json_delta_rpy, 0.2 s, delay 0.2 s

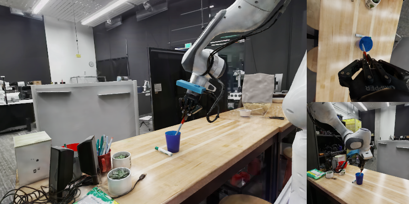R 495 -105 178, 28 23 -93, 94 10 31, 11. Camera -26 547 358, 76 -64 -12, -65 -76 -4

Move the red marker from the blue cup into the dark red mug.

{"arm": {"position": {"x": -0.3, "y": 0.1, "z": 1.0}, "grip": 0.00}}
